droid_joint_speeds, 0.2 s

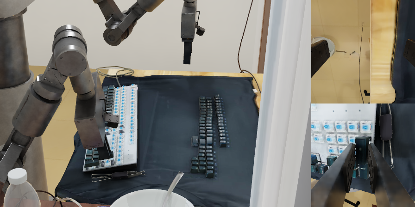R joints 121 -93 -93 -119 17 140 8, 324 -215 55, 14 21 -97, 18 -97 -19, 14. L joints -118 -88 105 -108 -12 134 -21, 476 423 53, -1 0 -100, 2 -100 0, 94. Camera 573 -1208 713, -11 88 -46, 99 13 0

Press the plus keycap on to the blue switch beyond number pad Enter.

[-0.04, 0.01, -0.01, 0.01, 0.00, -0.06, 0.00, 0.89, 0.00, 0.00, 0.00, 0.00, 0.00, 0.00, 0.00, 0.00]
